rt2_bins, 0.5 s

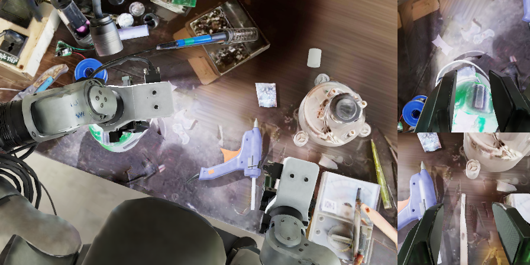R 232 -114 89, 66 8 -75, 12 -99 0, 44. L 232 137 116, 22 -33 -92, -87 -49 -4, 30. Camera 111 -7 1017, 14 6 -99, 39 -92 0

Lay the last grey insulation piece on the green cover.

0 128 128 128 128 128 128 117 135 113 113 128 121 150 164
